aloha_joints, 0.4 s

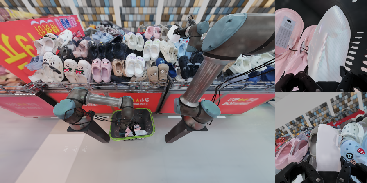R joints 76 -83 102 -179 -66 -161, 727 -414 1207, 93 17 -33, 1 -90 -44, 75. L joints 6 23 82 -202 -120 -205, 40 62 146, -49 -15 -86, -74 -45 50, 83. Camera -263 0 1399, 68 0 -73, 0 -100 0
[0.101, 0.404, 1.433, -3.523, -2.090, -3.584, 0.94, 1.321, -1.440, 1.781, -3.115, -1.156, -2.811, 0.85]

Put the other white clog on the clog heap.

[0.100, 0.407, 1.433, -3.526, -2.090, -3.584, 0.28, 1.258, -1.613, 1.905, -3.058, -1.098, -2.836, 1.00]
